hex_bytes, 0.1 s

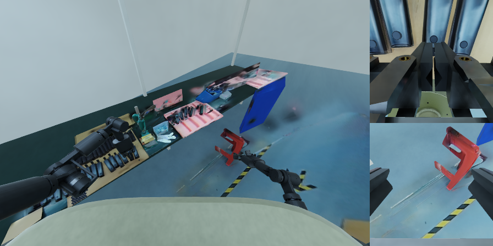R 408 770 493, -1 65 76, 100 -1 3, 78. L -393 770 470, -1 100 0, 78 1 63, 2. Base. Camera 820, 0 68 73, 100 0 0

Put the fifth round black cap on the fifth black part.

800800800800800800000812802802800800800FFF800800800
